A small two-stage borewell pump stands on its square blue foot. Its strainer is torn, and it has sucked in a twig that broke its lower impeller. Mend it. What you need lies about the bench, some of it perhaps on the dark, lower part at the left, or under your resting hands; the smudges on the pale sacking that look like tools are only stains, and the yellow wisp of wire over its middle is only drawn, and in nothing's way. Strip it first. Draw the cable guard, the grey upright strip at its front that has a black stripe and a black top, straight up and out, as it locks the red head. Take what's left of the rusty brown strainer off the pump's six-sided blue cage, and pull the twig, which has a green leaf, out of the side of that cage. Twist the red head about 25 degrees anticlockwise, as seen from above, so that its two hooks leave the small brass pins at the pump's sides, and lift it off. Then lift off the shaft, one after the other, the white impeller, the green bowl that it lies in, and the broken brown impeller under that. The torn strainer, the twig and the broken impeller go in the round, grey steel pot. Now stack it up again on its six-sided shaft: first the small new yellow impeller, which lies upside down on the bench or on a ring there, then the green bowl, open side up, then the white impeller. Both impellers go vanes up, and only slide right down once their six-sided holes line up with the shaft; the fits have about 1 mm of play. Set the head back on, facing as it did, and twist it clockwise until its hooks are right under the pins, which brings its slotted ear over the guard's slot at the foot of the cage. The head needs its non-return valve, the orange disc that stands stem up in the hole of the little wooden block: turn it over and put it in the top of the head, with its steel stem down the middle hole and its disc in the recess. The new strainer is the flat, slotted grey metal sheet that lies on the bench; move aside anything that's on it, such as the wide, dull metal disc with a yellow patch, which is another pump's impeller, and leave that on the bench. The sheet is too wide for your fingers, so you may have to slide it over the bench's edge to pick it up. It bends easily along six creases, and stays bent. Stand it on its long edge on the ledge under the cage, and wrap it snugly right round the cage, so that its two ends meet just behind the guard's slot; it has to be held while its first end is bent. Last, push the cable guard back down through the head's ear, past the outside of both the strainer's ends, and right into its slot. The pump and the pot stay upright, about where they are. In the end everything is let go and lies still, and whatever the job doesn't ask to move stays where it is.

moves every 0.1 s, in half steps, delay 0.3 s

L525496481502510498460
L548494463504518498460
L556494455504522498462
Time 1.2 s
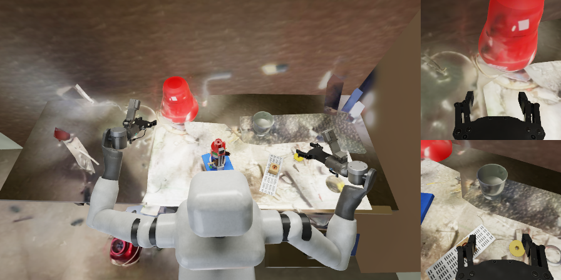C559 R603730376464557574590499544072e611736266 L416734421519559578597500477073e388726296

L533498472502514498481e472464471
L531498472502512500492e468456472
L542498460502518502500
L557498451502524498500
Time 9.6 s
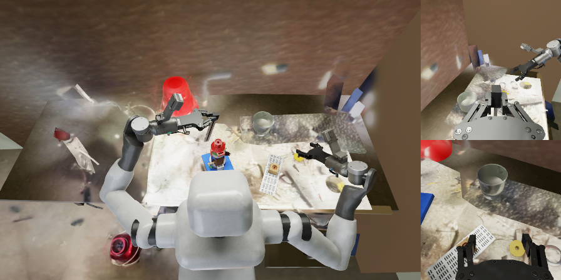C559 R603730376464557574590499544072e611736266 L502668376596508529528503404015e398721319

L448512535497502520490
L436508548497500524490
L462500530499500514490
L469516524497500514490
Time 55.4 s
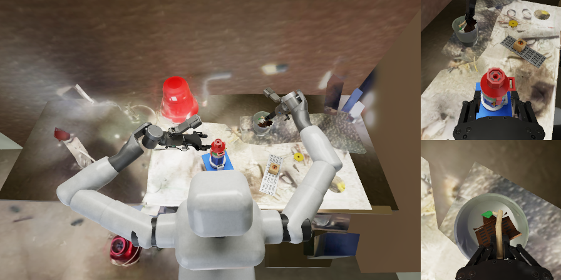C559 R574758437481592533584499554013e603692340 L495717377577557527532501405049e381687308

R500504498
R500470498
R500436498
R500412504502500500511
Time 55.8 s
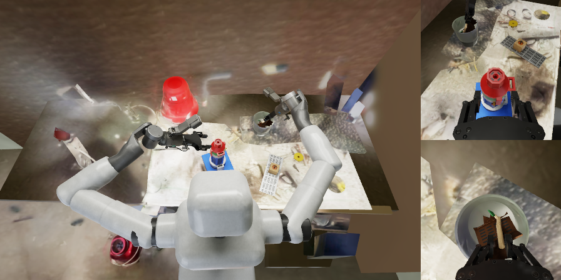C559 R574758438480593532584499554018e602691340 L495717377577557527532501405049e381687308

R500412504502500500511
R500448504502500500507
R502480504
hold
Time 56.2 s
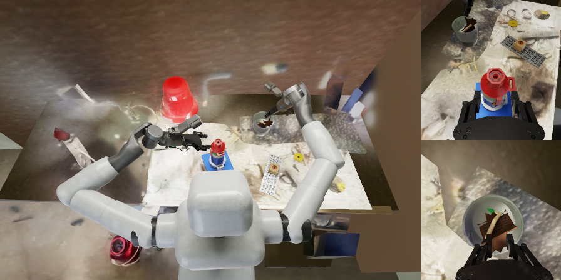C559 R574746437480593531585500553025e602686340 L495717377577557527532501405049e381687308

hold
hold
L520518507
L537530512
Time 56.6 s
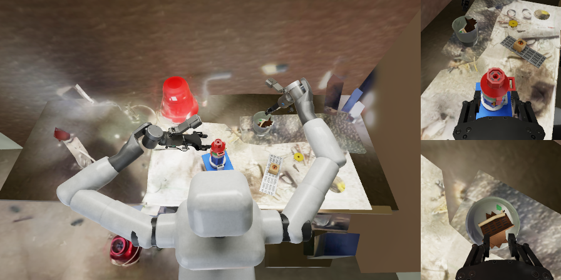C559 R574742437480593532584499554029e602683340 L495717377577557527532501405049e382687308

L538536508
L530528506
L524524507
L520518507
L516516505
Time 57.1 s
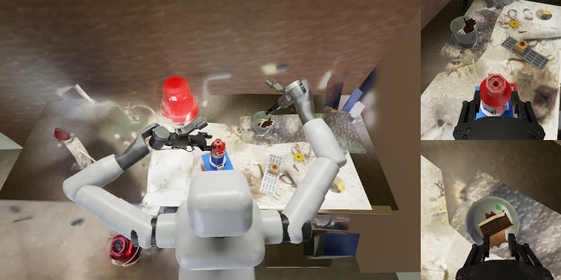C559 R574742437481593532585499553029e602683340 L501722379577557527532501405049e384688313

L510510503
L508510504
L510510505
L512512505
